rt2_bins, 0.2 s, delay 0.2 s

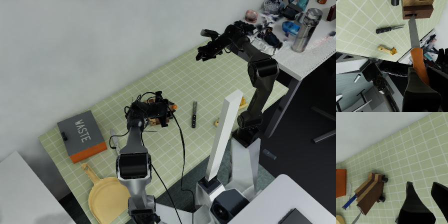R 371 -343 232, 50 29 -82, -23 -87 -45, 33. L 224 -29 234, 6 -80 -59, 73 -37 58, 22. Camera -321 443 1147, 47 -39 -79, -64 -77 0

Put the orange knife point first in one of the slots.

0 128 128 128 128 128 128 171 128 128 128 128 128 128 227
